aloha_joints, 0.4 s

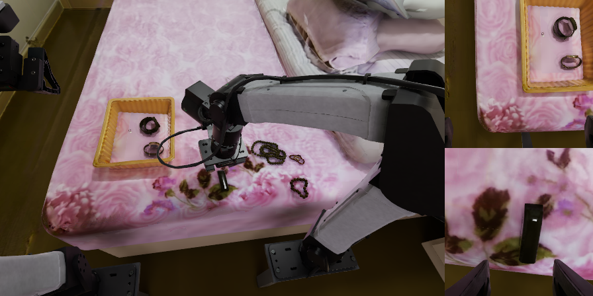R joints 43 92 65 -57 3 32, 228 -56 91, 11 2 -99, 17 -99 0, 48. L joints 13 77 97 -84 7 11, 273 288 313, 46 -2 -89, -2 -100 2, 98. Camera -68 14 569, 59 -14 -80, -14 -99 7
[0.219, 1.337, 1.696, -1.467, 0.122, 0.197, 1.00, 0.742, 1.614, 1.128, -0.989, 0.061, 0.565, 0.49]

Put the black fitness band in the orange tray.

[0.219, 1.337, 1.696, -1.467, 0.122, 0.197, 1.00, 0.730, 1.595, 1.033, -0.906, 0.090, 0.671, 0.50]
